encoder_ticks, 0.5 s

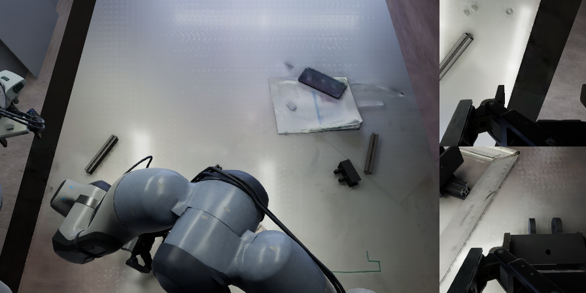R joints 55 42 7 -99 -13 94 -4, 246 79 21, -20 -72 -67, -96 28 0, 76. L joints 3 6 20 -127 -3 133 6, 496 500 173, 0 0 -100, -34 94 0, 88. Camera -59 -81 1105, 52 3 -85, 6 -100 0
2678,2530,2131,920,1897,3116,2000,76,2084,2118,2273,604,2012,3563,2113,88

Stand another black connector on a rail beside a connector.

2675,2535,2132,926,1898,3112,1994,37,2084,2118,2273,604,2012,3563,2113,88
